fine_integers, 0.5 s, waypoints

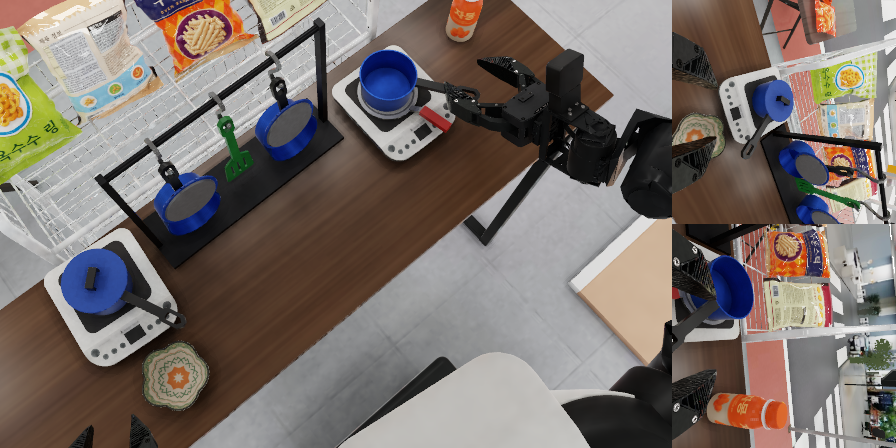R 456 -466 141, 93 -3 -36, -6 -99 -9, 70. L 368 242 205, 73 -37 -57, -45 -89 1, 50. Camera 174 47 1040, 24 -21 -95, -66 -75 0
45650,-46556,14079,-25547,1562,-17574,7027,36759,24205,20531,25382,-5948,13196,5000

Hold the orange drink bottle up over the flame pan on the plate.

50748,-58618,10385,-26637,1775,-17840,7068,36759,24191,20536,25386,-5954,13201,5022
